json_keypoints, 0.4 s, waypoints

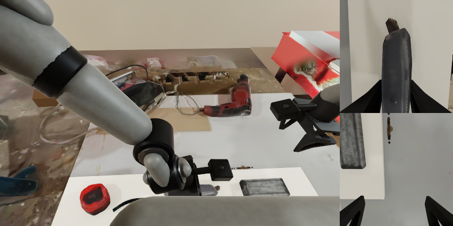R 329 -262 136, -1 18 -98, 100 4 -1, 71. L 225 2 43, 3 -34 -94, -100 -6 -1, 33. Base. Camera 64 59 498, 70 0 -71, 0 -100 0
{"right": {"points": [330.3, -283.7, 254.5, 283.5, -264.2, 136.7, 374.0, -260.6, 136.2]}, "left": {"points": [221.6, 43.2, 155.7, 198.5, 0.6, 42.8, 251.1, 3.9, 43.1]}, "base": [0.0, 0.0, 0.000]}

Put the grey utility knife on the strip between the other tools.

{"right": {"points": [330.0, -283.8, 254.4, 283.2, -264.3, 136.5, 374.2, -260.7, 136.1]}, "left": {"points": [218.2, 41.5, 146.2, 209.7, -0.3, 33.6, 229.7, 0.7, 33.5]}}
